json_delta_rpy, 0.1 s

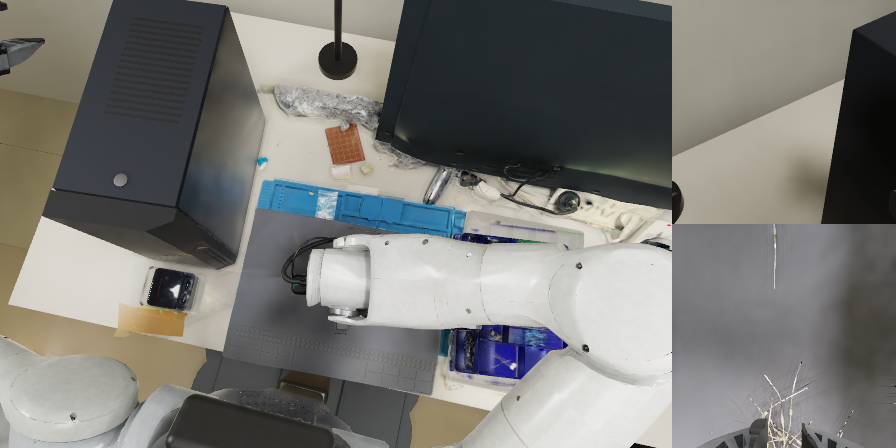R 238 -42 87, 2 2 -100, 98 18 2, 12. L 456 498 370, 71 -41 -57, -51 -86 -1, 80. Camera 160 -43 910, 23 6 -97, 24 -97 0

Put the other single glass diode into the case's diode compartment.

{"right": {"position": {"x": -3.5, "y": 11.7, "z": -6.1}, "rotation": {"roll": 0.2, "pitch": 0.5, "yaw": -0.1}, "grip": 0.16}}
